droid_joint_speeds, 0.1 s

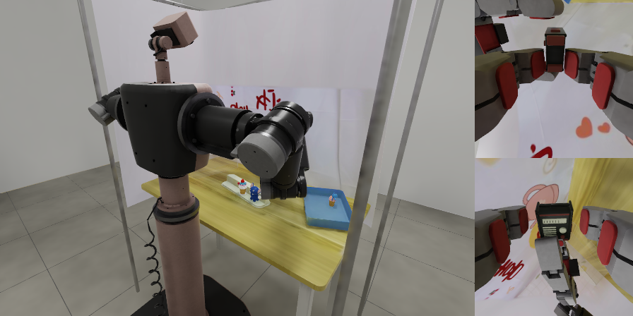R joints -64 104 -126 111 13 -83 -63, 576 -38 203, 54 65 -53, -70 0 -71, 81. L joints -119 -108 84 -72 -65 67 -142, 580 -12 215, 39 -92 -2, 71 32 -63, 25. Camera -414 -637 572, 72 61 -34, 64 -76 0

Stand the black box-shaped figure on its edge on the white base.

[0.00, -0.11, 0.05, 0.42, 0.09, -0.33, 0.07, 0.22, 0.00, 0.00, 0.00, 0.00, 0.00, 0.00, 0.00, 0.77]
